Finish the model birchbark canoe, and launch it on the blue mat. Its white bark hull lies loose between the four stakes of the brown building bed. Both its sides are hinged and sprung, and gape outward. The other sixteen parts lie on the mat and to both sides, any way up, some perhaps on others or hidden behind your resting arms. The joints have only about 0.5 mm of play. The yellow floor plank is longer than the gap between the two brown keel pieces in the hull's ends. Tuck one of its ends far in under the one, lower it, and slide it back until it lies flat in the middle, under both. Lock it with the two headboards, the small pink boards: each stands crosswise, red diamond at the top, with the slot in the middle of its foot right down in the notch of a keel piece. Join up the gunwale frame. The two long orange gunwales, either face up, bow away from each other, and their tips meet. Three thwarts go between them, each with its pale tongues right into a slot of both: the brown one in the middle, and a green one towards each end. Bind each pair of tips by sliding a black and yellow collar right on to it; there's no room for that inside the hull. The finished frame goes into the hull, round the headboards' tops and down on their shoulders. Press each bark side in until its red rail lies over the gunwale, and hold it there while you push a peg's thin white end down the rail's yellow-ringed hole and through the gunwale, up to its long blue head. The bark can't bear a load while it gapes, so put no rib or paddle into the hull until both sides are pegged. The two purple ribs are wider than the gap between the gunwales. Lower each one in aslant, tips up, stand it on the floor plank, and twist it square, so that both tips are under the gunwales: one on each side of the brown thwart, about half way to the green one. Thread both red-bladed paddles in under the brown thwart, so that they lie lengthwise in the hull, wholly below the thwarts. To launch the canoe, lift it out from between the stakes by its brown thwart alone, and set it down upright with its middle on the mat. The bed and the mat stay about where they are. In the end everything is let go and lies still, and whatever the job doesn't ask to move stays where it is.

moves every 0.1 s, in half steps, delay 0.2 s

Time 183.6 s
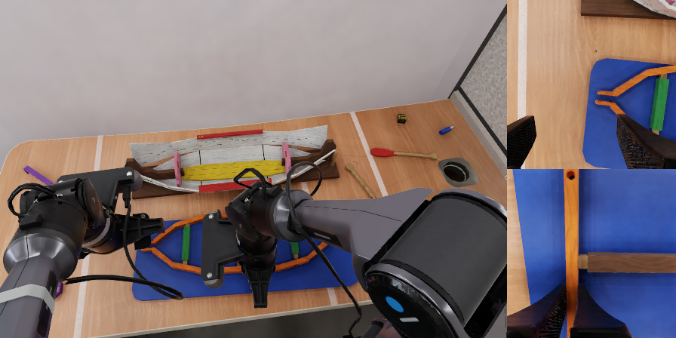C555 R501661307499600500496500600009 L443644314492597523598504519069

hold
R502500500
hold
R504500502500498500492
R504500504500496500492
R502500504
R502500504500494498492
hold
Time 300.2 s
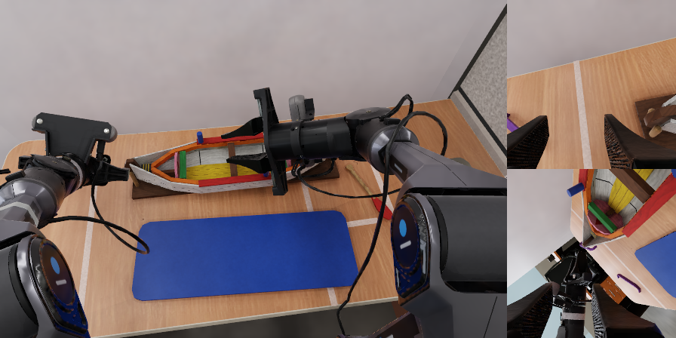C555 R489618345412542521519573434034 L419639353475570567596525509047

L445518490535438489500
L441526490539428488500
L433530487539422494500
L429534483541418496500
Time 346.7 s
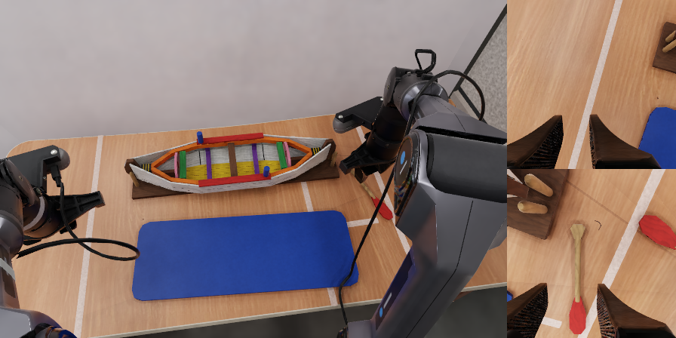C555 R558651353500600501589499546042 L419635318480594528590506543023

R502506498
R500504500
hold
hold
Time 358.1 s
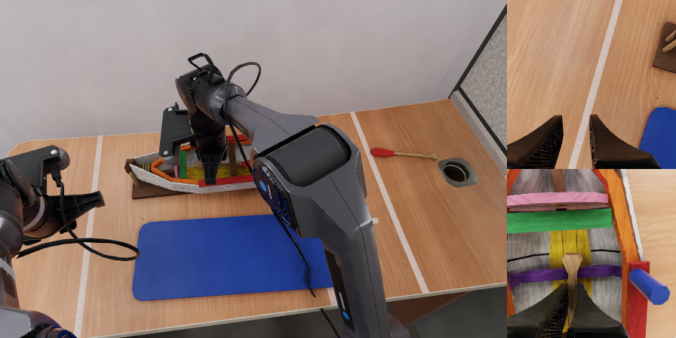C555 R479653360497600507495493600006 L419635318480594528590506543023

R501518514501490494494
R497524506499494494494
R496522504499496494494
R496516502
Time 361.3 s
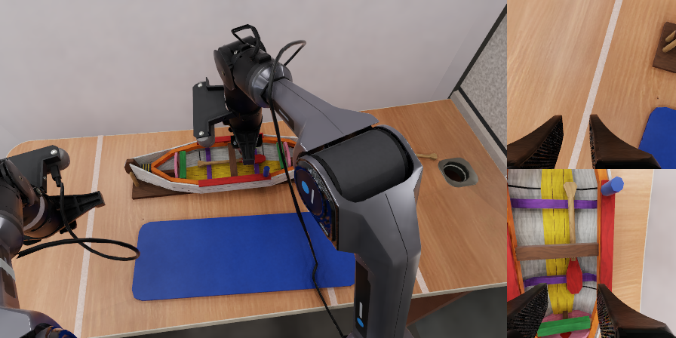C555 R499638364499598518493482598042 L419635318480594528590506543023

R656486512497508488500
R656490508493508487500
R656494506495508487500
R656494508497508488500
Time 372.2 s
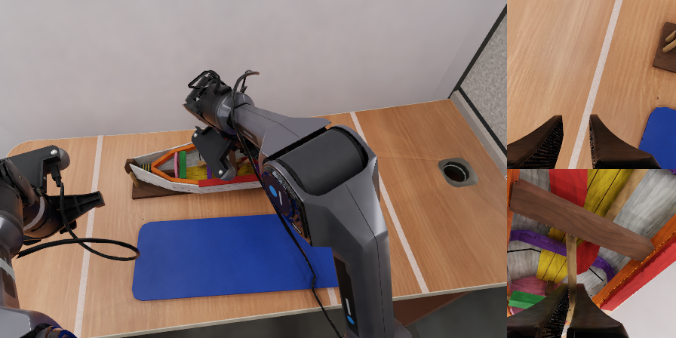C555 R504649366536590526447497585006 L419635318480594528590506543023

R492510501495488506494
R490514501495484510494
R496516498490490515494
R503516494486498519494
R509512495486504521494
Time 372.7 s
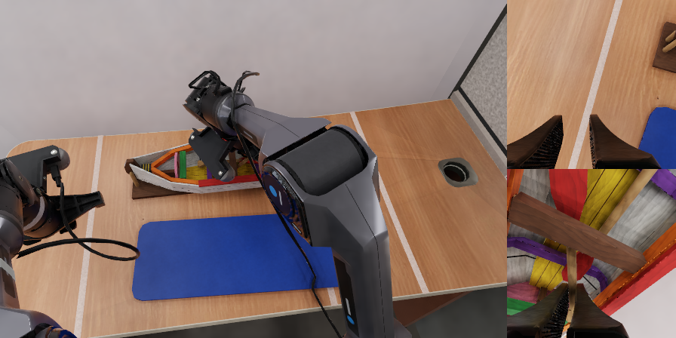C555 R502650366530592526442496581006 L419635318480594528590506543023

R511510495486506521494
R505506490490514515494
R499500488495522510494
R499496492498520504494
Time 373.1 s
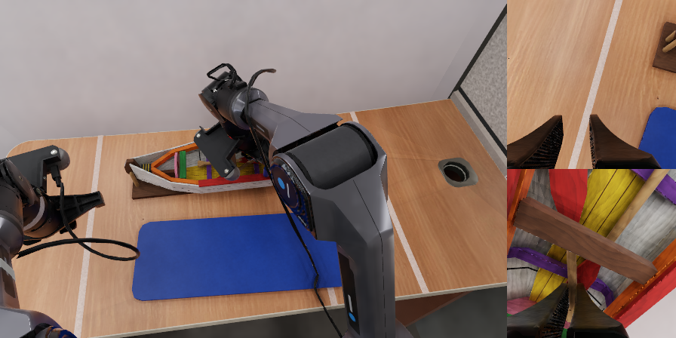C555 R502653365521596518443497582006 L419635318480594528590506543023

R499496492500524502494
R501500486498528502494
R500502480498532500494
R498502480496534500494
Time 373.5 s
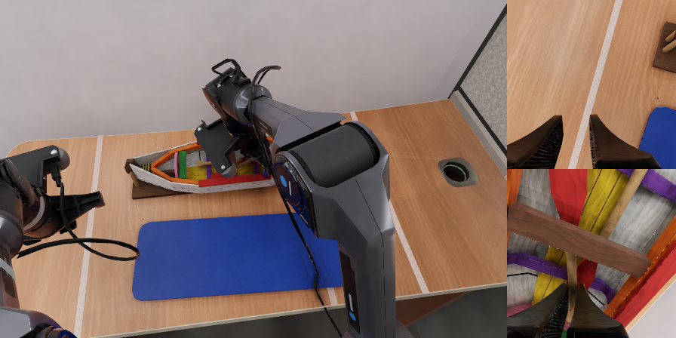C555 R502653365519597516452495588006 L419635318480594528590506543023

R496502480496534500494
R494502479496534502494
R494502477496532504494
R494504477496528504494
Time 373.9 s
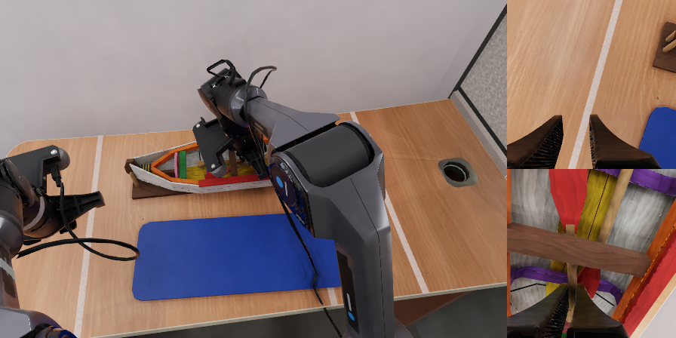C555 R501653363521597512467495594006 L419635318480594528590506543023

R494506479496526504494
R496506480495526506494
R498506482496518504494
R503510488498512502494
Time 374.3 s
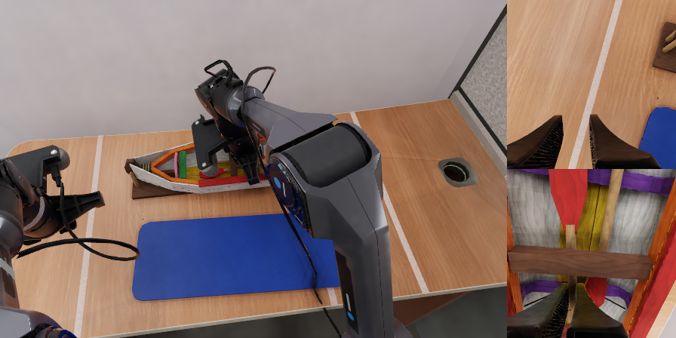C555 R499654360519598509481495598006 L419635318480594528590506543023

R509514491498506502494
R509514493
R508510497
R506504499
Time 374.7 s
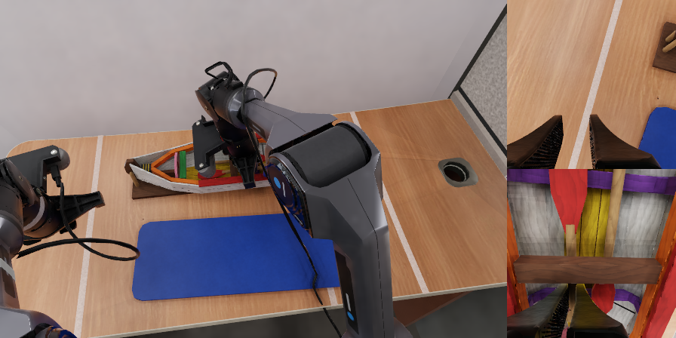C555 R499655359518598507486496599006 L419635318480594528590506543023

R506504497
R506504497
R506504497
R506502497
R504500498
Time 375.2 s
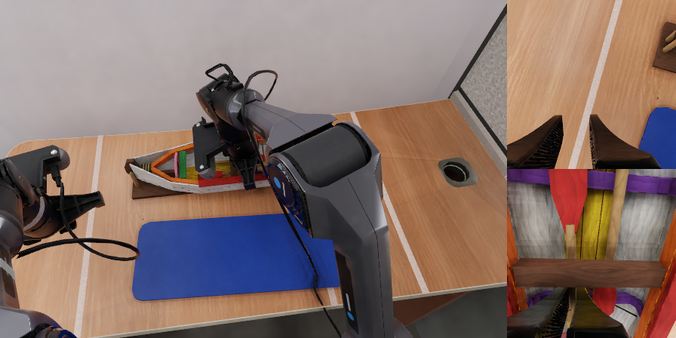C555 R499656358518598507486496599006 L419635318480594528590506543023

hold
hold
R502500498498502500514
R502500498498502500513
R502500498500500500509
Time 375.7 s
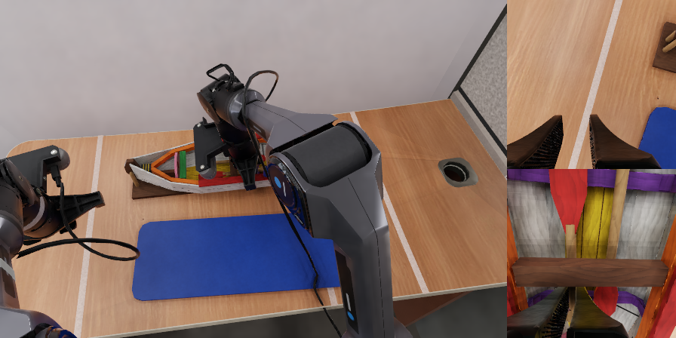C555 R499656358518598506487496599008 L419635318480594528590506543023

hold
hold
R496496502
R496470502508500503500
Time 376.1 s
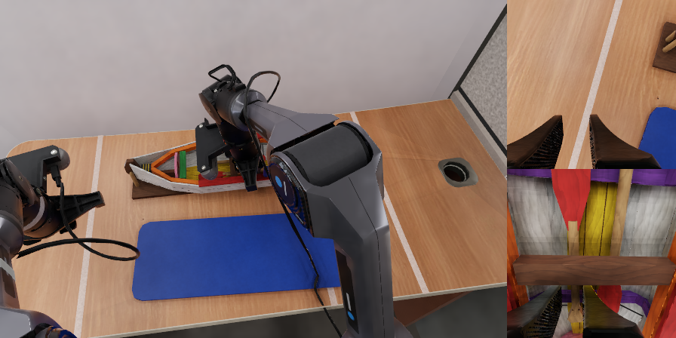C555 R500656358518598505487497599018 L419635318480594528590506543023

R496444502514500505500
R492428501519514512500
R488426499522530516500
R484448494518552518500
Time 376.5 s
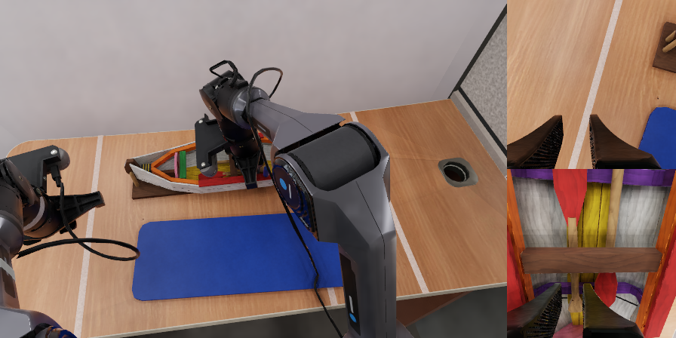C555 R499652358516598509489493599018 L419635318480594528590506543023

R483468490512568519500
R481482490510576523500
R479486490512580525500
R479486490513580527500
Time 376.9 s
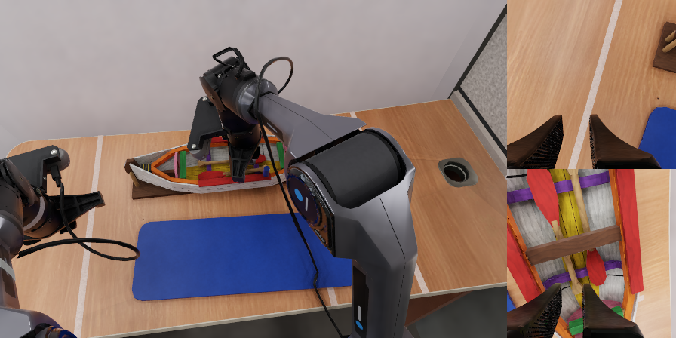C555 R498644358511598515519483597018 L419635318480594528590506543023

R477488492513582527500
R475488493513582529500
R474490495511582529500
R474492495511580531531
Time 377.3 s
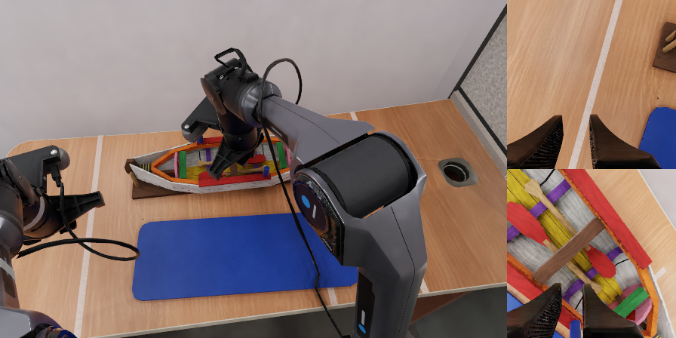C555 R495643356507598518563482576018 L419635318480594528590506543023

R474494495509580531531
R476502496507578531517
R476508496507574531500
R484504498506548521500
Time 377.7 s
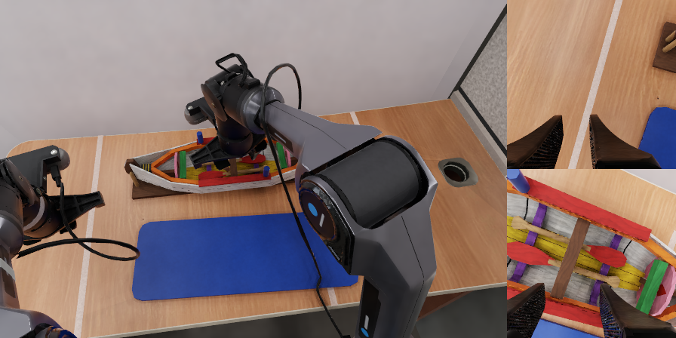C555 R492642355502598521589489543047 L419635318480594528590506543023

R488498501505524513500
R492494503503506506500
R494494501
R494494501
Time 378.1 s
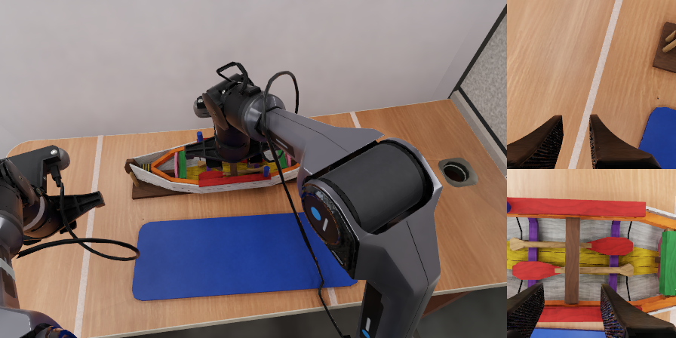C555 R490644354498597523599499511049 L419635318480594528590506543023

R496494502
R496494502
R498496502
hold
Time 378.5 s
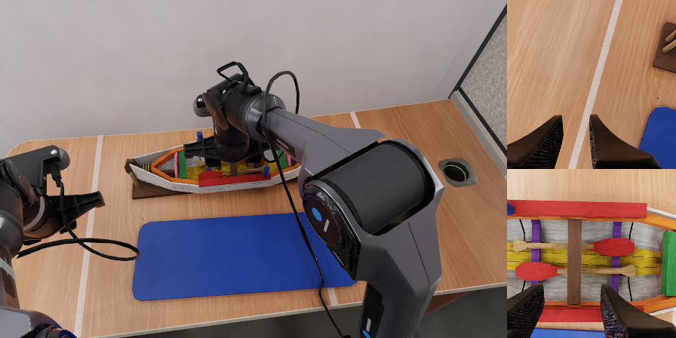C555 R490644355497597524599500511049 L419635318480594528590506543023

hold
hold
R498512520500500500481
R498522538500500498481
R498532542500500498490
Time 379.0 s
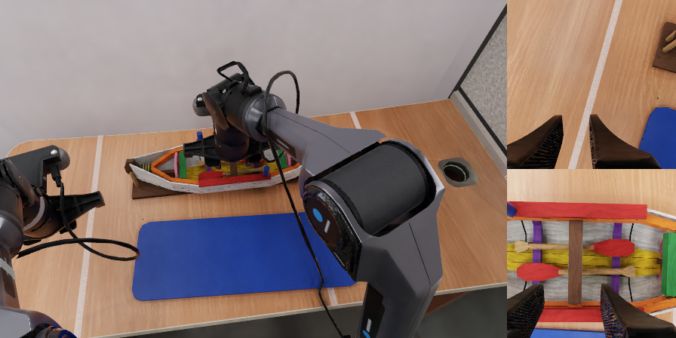C555 R490643355497597524599501511044 L419635318480594528590506543023

R500542536
R503538526
R504532519
R505522515
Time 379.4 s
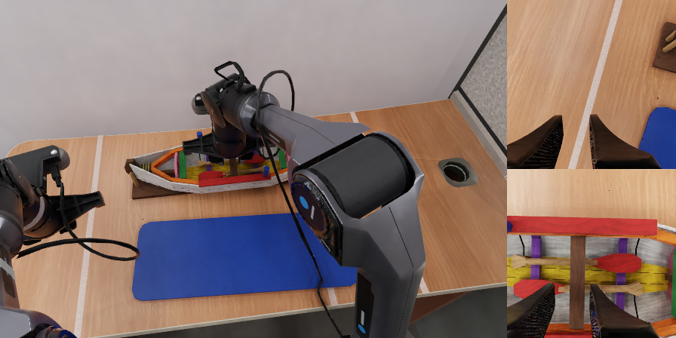C555 R488648359497597524599501512030 L419635318480594528590506543023

R505516511
R505514507
R505512507
R508512505
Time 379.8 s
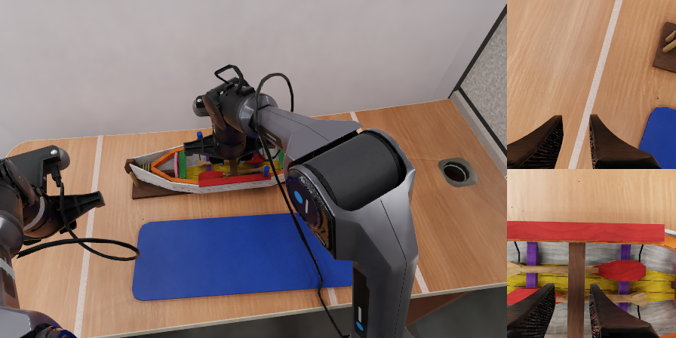C555 R488650361496597524599501512030 L419635318480594528590506543023

R508512505
R508512505
R506510503
R504504502500498498470
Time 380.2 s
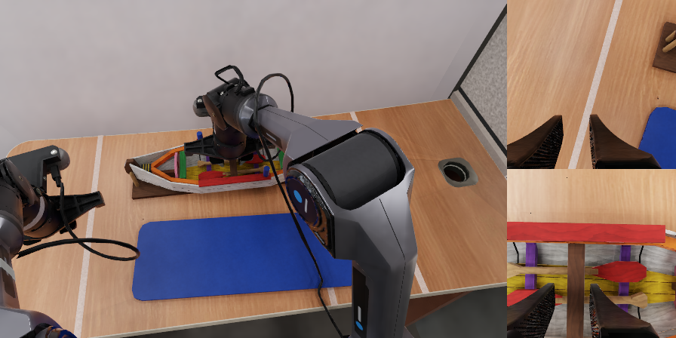C555 R488651361496597524599501511030 L419635318480594528590506543023

R502500502502498498470
R502500502502498500485
R500500502500500500487
R500500500500500500487
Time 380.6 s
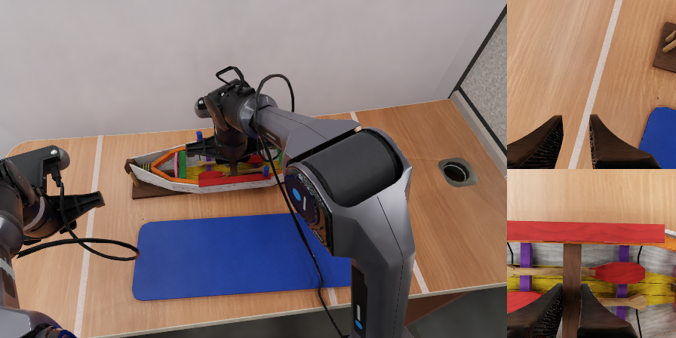C555 R489651361497597524599500512014 L419635318480594528590506543023

R500500500500500500487
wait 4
R500484500
R500468500
R500454498
R500440498
R498434498
R496432496
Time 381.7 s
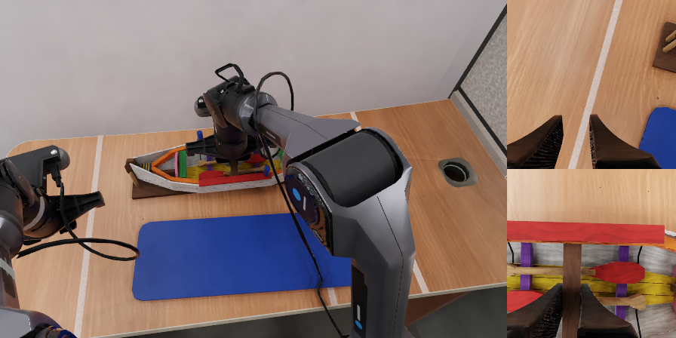C555 R489650361498597522599499512014 L419635318480594528590506543023

R496440480506498505490
R498452462506500505490
R505466434
R503478412
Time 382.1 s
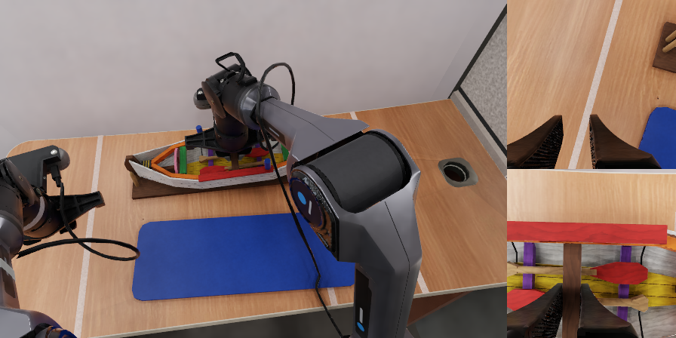C555 R490645360499597522599499511014 L419635318480594528590506543023

R502486404504502504490
R503486406506506505490
R505488410508506505490
R507492410507506507490
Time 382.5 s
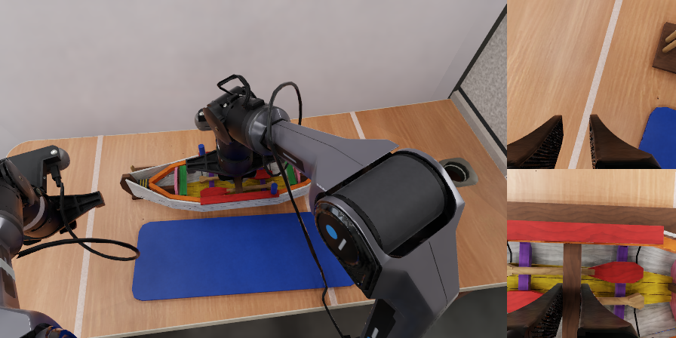C555 R492644345500598520599498511014 L419635318480594528590506543023

R507498410505506507490
R505500410505506507490
R504506416505506507490
R504512422505506507490
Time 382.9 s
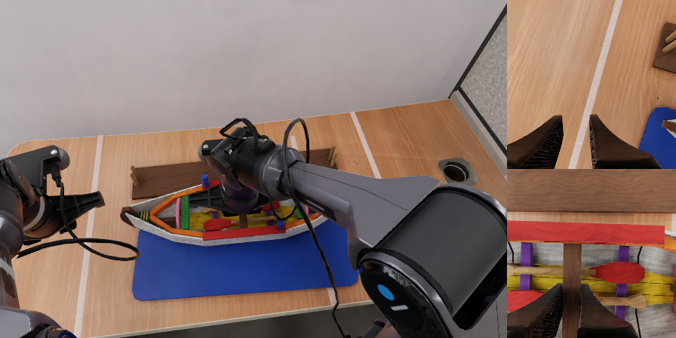C555 R495646328500598521600498509014 L419635318480594528590506543023

R501518454505504507490
R496522480506502505490
R492510499506502505490
R492498503506500505490
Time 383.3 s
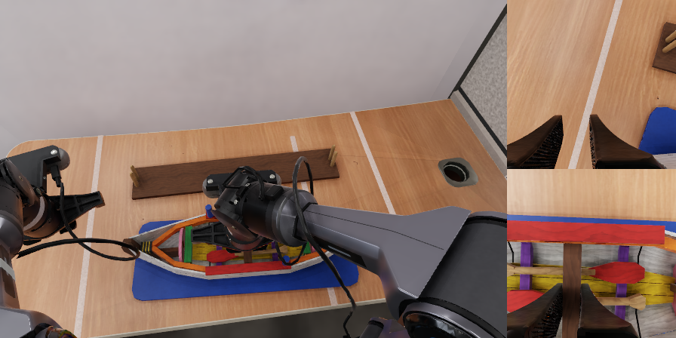C555 R497650316501598521600498507014 L419635318480594528590506543023

R494496503
R494494501
R496494500
R496494500
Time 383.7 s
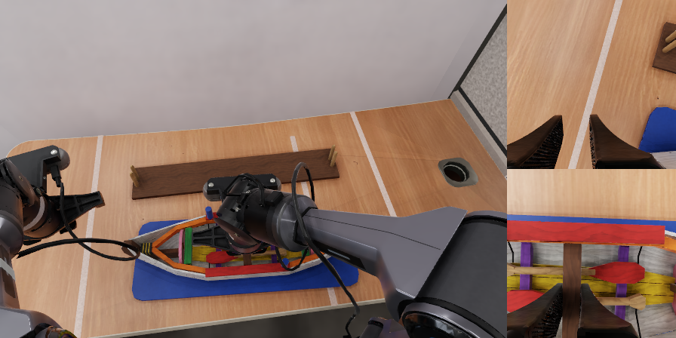C555 R496651316499597523600499507014 L419635318480594528590506543023

R496494502
R498496502
R498496502
R498496502
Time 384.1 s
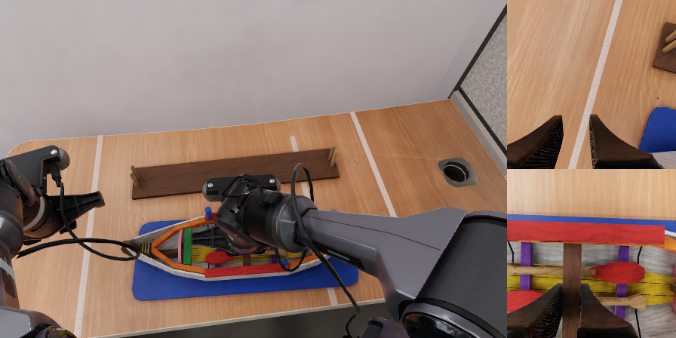C555 R496651316499597523600499507014 L419635318480594528590506543023

R498496502
R498496502
R498496502
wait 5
R500506500
R500512500
R500516500
R502522498
R504522496
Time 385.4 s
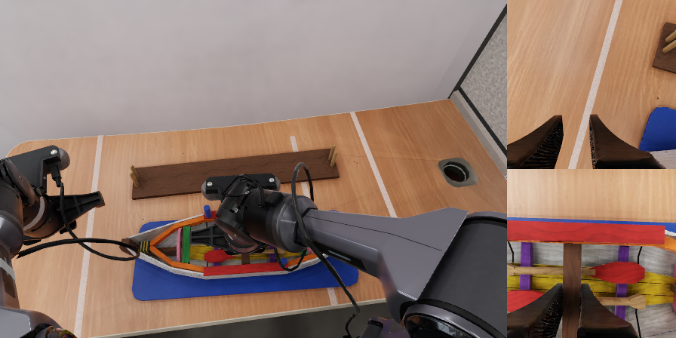C555 R495651317498597525600500507014 L419635318480594528590506543023

R507520495
R507516495
R507514495
R507516495
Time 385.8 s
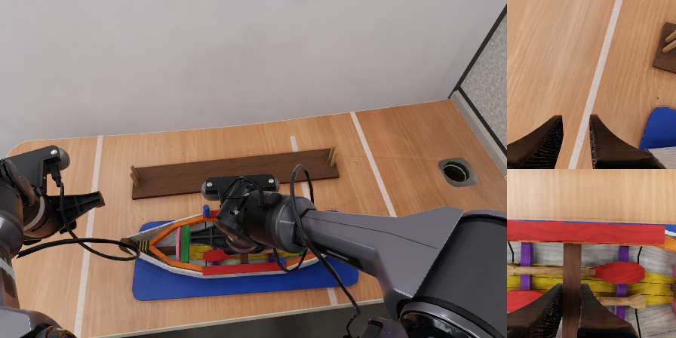C555 R495652317497597525600501507014 L419635318480594528590506543023

R507512495
R505510494
R505508494
R505508494
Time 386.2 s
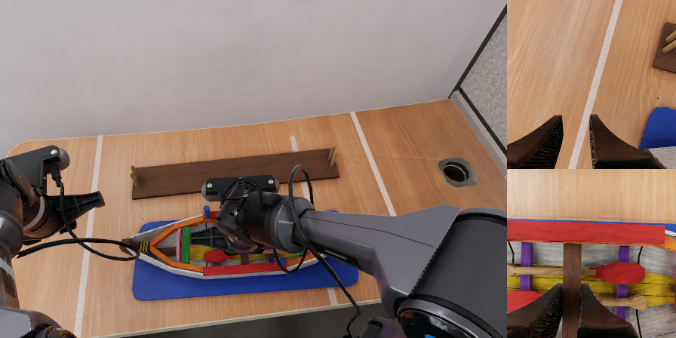C555 R495653317497597525600501507014 L419635318480594528590506543023

R504506496
R504506496
R504506496
R500500500500500500490
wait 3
R500500500500500500519
R500500500500500500519
R500500500500500500513
R498496502
R498496502
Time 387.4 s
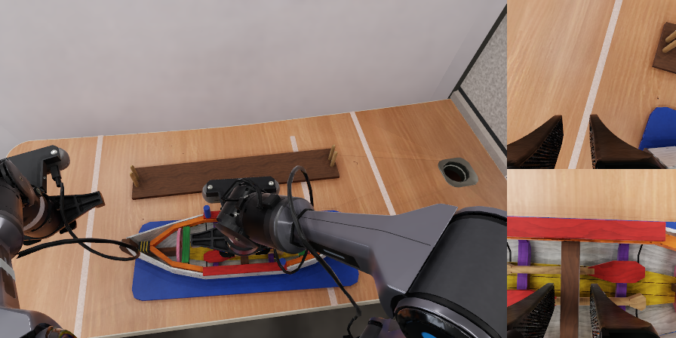C555 R495653317498597525600500507031 L419635318480594528590506543023

R498496502
R498456502
R500416500
R506416501
R512438497498502500500
R552460505498506498500
